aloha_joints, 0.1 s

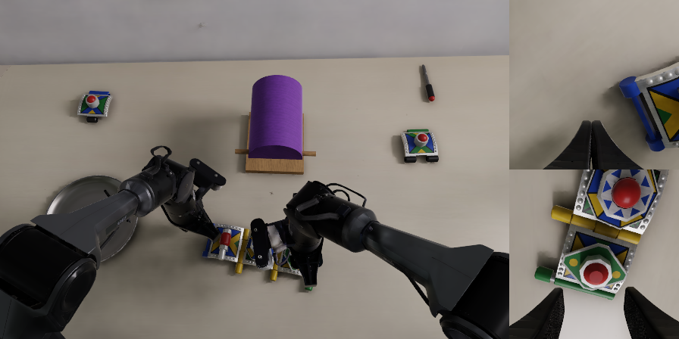R joints 41 104 -64 -1 56 -47, 217 -65 84, 0 -1 -100, 100 9 0, 46. L joints -28 109 -59 -2 47 13, 280 155 40, -2 1 -100, -62 -78 0, 0. Camera 10 -1 872, 43 3 -90, 1 -100 -3
[-0.481, 1.894, -1.028, -0.038, 0.823, 0.221, 0.00, 0.711, 1.811, -1.110, -0.014, 0.973, -0.823, 0.46]

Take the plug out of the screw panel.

[-0.459, 1.856, -1.011, -0.033, 0.816, 0.237, 0.00, 0.708, 1.799, -1.147, -0.013, 1.018, -0.824, 0.46]
